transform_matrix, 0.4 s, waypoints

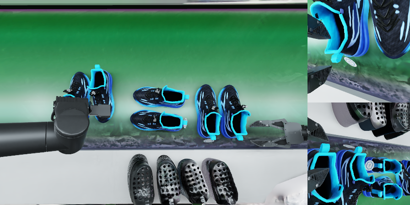R 271 -413 150, -5 76 -64, 100 0 -7, 54. L 335 338 144, -9 46 -89, -100 -6 7, 55. Camera 306 -7 850, 13 0 -99, 0 -100 0
right matrix: 0.051 0.998 -0.048 0.271 0.645 0.004 0.764 -0.413 0.763 -0.070 -0.643 0.150; gripper: 0.054
left matrix: 0.020 -0.995 -0.093 0.335 -0.888 -0.060 0.455 0.338 -0.459 0.073 -0.886 0.144; gripper: 0.055

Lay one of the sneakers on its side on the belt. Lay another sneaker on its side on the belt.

right matrix: 0.058 0.997 -0.042 0.270 0.643 -0.005 0.766 -0.393 0.764 -0.071 -0.642 0.123
left matrix: 0.021 -0.996 -0.091 0.333 -0.889 -0.061 0.455 0.344 -0.458 0.071 -0.886 0.114; gripper: 0.054
